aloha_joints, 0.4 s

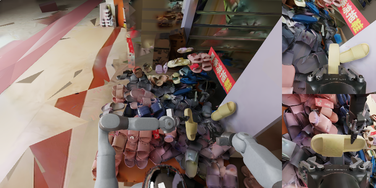R joints -57 -63 2 120 52 25 -19, 429 -354 403, 62 28 -73, 75 7 66, 101. L joints 137 79 -100 -92 -166 -9 -25, 557 -278 380, 54 -69 -48, -31 -70 65, 26. Camera -59 70 1263, 69 2 -72, 5 -100 1
[2.395, 1.384, -1.745, -1.600, -2.902, -0.162, -0.433, 0.26, -0.996, -1.097, 0.034, 2.095, 0.906, 0.445, -0.327, 1.00]

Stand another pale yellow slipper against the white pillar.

[2.459, 1.387, -1.815, -1.591, -2.836, -0.187, -0.498, 0.00, -0.995, -1.099, 0.036, 2.098, 0.906, 0.443, -0.322, 1.00]
